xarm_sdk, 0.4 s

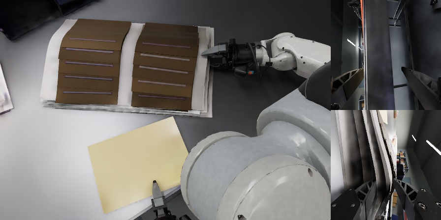R 381 -94 64, 57 79 -22, 13 18 98, 36. L 109 275 -34, 93 -30 -22, -21 7 -98, 80. Camera 27 281 755, 34 -20 -92, -53 -85 -1
right.set_servo_cartesian([381.0, -94.5, 64.3, 102.7, -0.2, 144.4])
right.set_gripper_position(382)
left.set_servo_cartesian([108.8, 274.9, -34.0, -102.6, 0.3, -108.0])
left.set_gripper_position(850)

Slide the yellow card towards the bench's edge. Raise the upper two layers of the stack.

right.set_servo_cartesian([381.1, -94.6, 64.1, 102.8, -0.3, 144.4])
right.set_gripper_position(260)
left.set_servo_cartesian([59.3, 274.3, -39.7, -103.9, 0.2, -108.4])
